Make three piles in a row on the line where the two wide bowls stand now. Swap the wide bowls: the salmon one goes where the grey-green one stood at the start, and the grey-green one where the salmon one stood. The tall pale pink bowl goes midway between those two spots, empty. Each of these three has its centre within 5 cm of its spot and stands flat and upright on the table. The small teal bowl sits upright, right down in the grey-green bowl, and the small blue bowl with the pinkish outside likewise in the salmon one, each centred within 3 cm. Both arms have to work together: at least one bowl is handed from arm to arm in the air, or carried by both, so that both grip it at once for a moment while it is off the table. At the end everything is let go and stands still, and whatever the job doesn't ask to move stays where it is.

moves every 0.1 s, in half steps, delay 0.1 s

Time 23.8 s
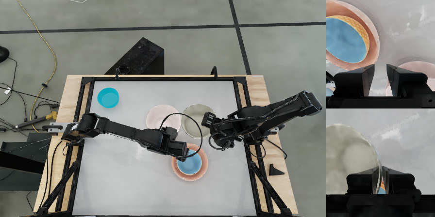C565 R554708319473592530589535473005 L508732298535592520416521550022

L502504499
L501498502
hold
hold
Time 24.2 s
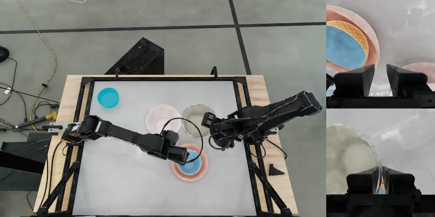C565 R554708319473591530589535473005 L509734297535591523417519553022

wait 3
L502510499
L503524497
L506530498
L506532498
L504532499
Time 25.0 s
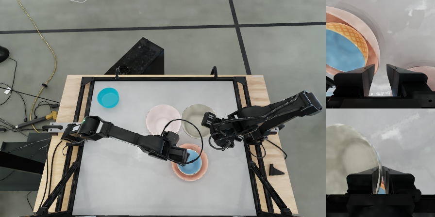C565 R554708319473591530589535473005 L510738297536591523417519553022

L501524497
L504522499
L504522499
L500516500500498500479
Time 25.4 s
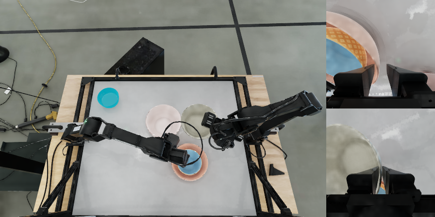C565 R554708319473591530589535473005 L511743296536591522418519553022

L500506500500498500479
L500502500500500500491
hold
hold
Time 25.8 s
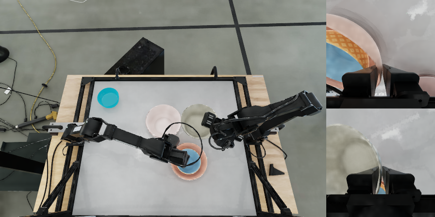C565 R554708319473591530589535473005 L511744296536590523417520552005

hold
L496480501
L493456498
L468436485500498500496
